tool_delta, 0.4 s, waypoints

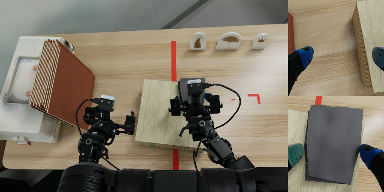R 81 821 325, -2 68 73, 100 -3 5, 83. L -173 788 273, 18 66 72, 97 0 -24, 93. Camera 928, -10 92 38, 99 11 0

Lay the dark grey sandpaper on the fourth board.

R521454519502502499466 L500499500501499499501
